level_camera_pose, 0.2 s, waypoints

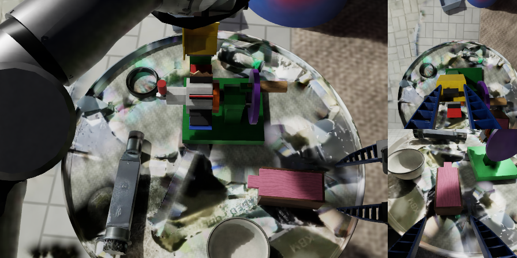R 265 734 215, -77 64 6, 9 1 100, 76. L 15 550 443, 1 93 36, 100 0 -2, 37. Camera 797, 0 91 41, 100 0 0
R566684304423564506509501600076 L504637361501593536600500498037

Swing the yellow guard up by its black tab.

R566684304424564506509501600076 L503633360501593536600500498037
